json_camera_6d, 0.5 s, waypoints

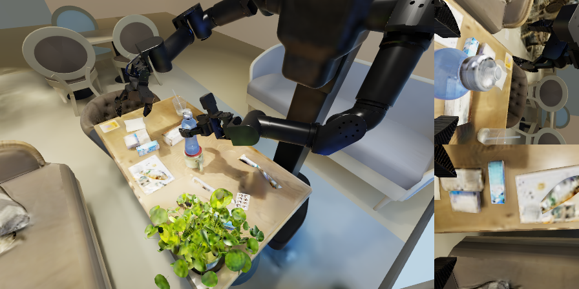R -404 -129 883, -40 73 56, -74 11 -66, 105. L -134 -90 837, -74 -10 66, 59 -56 58, 105. Camera 752, 0 -72 -69
{"right": {"position": [-0.404, -0.129, 0.883], "rotation": [0.544, 0.679, -0.493, -0.740, 0.112, -0.663], "gripper": 0.105}, "left": {"position": [-0.134, -0.090, 0.837], "rotation": [-0.311, -0.823, -0.475, 0.592, -0.559, 0.581], "gripper": 0.105}}

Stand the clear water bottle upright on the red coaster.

{"right": {"position": [-0.404, -0.129, 0.883], "rotation": [0.544, 0.679, -0.493, -0.741, 0.113, -0.662], "gripper": 0.105}, "left": {"position": [-0.103, -0.086, 0.810], "rotation": [-0.313, -0.823, -0.474, 0.594, -0.559, 0.578], "gripper": 0.105}}
